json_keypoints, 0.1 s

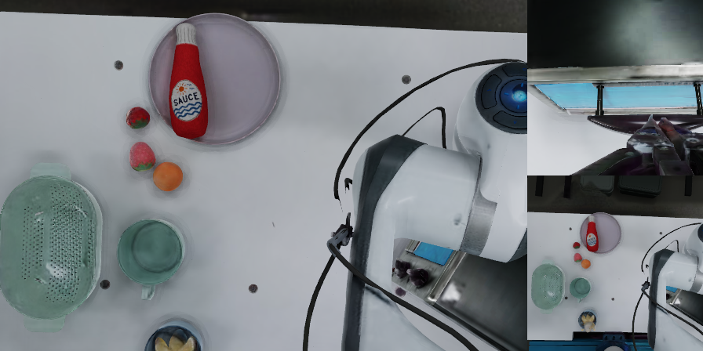R 544 -334 262, -15 -33 -93, -85 53 -5, 1. Camera 501 25 1053, 5 -3 -100, 2 -100 3
{"arm": {"points": [562.4, -294.1, 373.9, 552.8, -339.1, 262.5, 535.1, -328.0, 261.5]}}

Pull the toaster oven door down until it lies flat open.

{"arm": {"points": [544.7, -318.6, 339.5, 536.1, -363.0, 227.9, 518.4, -352.4, 226.9]}}
